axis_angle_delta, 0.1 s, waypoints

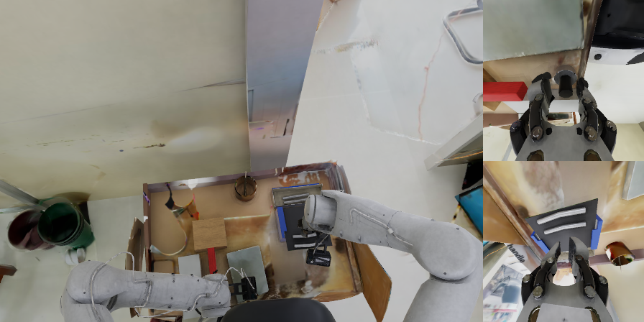R 394 -213 131, -2 0 -100, 20 98 -1, 15. L 216 97 32, 0 1 -100, -100 -4 0, 45. Camera 185 26 1280, 38 -3 -93, -8 -100 0

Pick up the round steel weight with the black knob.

right position: -0.2 0.2 0.1; rotation: 0.01 0.02 1.00 14.0; gripper: 1.5
left position: -0.1 0.0 -0.1; rotation: -0.35 -0.18 -0.92 0.6; gripper: 0.0
